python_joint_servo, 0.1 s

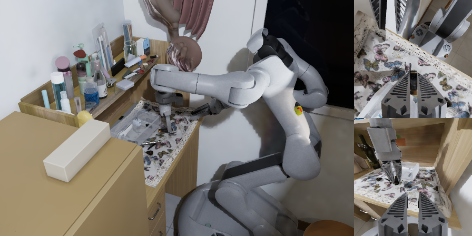R joints -113 3 4 -156 -9 -32 22, 346 -182 91, 82 21 -53, 25 -97 -1, 38. L joints -44 11 116 -82 -17 6 -65, 441 -59 56, -10 -5 -99, -50 87 0, 21. Camera -124 1236 1090, 31 -77 -56, -93 -37 0
right.servo_j([-1.977, 0.049, 0.068, -2.716, -0.156, -0.563, 0.384])
right.gripper.move(0.038)
left.servo_j([-0.763, 0.193, 2.022, -1.440, -0.300, 0.097, -1.128])
left.gripper.move(0.021)

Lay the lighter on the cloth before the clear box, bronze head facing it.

left.servo_j([-0.794, 0.178, 2.085, -1.388, -0.270, -0.123, -1.112])
left.gripper.move(0.017)
